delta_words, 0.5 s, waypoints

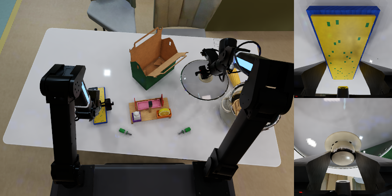R 290 733 446, -8 95 30, -97 -1 -23, 43. L -259 893 349, -8 88 47, -99 0 -17, 70. Camera 912, 0 92 40, 100 0 0

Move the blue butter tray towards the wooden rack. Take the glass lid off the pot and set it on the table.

R right 6 down 90 away 63 tipaway 3 ccw 5 close 43 L right 1 down 5 away 3 tipaway 1 close 41
